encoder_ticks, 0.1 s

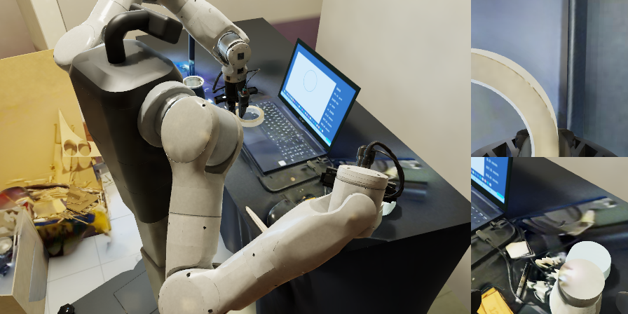R joints -132 -63 167 -130 18 49 77, 251 -410 253, 76 29 -59, 37 -93 2, 82. L joints 151 71 -123 -96 -52 17 -41, 415 110 77, 0 -4 -100, -92 39 -1, 14. Camera -342 -614 853, 53 51 -68, 69 -72 0
552,1332,3949,569,2258,2604,2926,82,3764,2854,647,960,1459,2245,1577,14

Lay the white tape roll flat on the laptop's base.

552,1332,3949,569,2258,2604,2926,82,3771,2841,669,1012,1498,2211,1535,0
